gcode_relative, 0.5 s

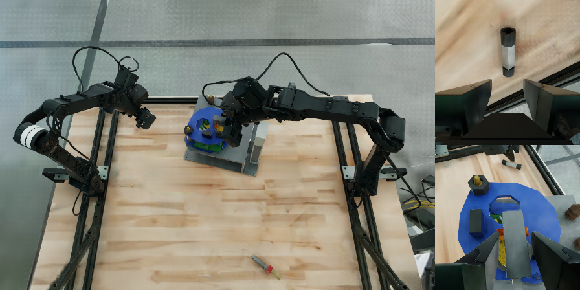R 160 10 222, 23 68 -70, 95 -32 1, 28. L 287 314 55, 30 -24 -92, 66 75 1, 36. Camera -310 19 1023, 43 1 -90, 0 -100 -1

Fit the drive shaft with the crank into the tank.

T1 G91 G1 X0.0 Y0.0 Z0.0 A0.1 B0.2 C-0.4 S27.7
T2 G91 G1 X6.5 Y-4.7 Z-19.4 A-0.4 B-0.5 C0.6 S34.8
